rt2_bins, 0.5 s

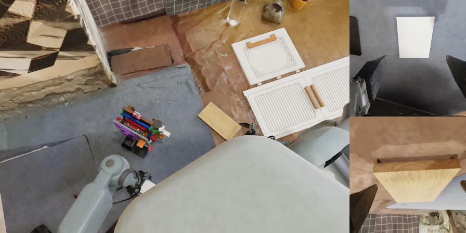R 204 -349 27, 68 20 -71, -28 96 0, 101. L 192 101 80, -23 -12 -96, 47 -88 0, 72. Camera 98 18 1202, 25 -15 -96, -52 -85 0

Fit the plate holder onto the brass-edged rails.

0 138 131 117 128 128 128 0 128 128 128 128 128 128 74
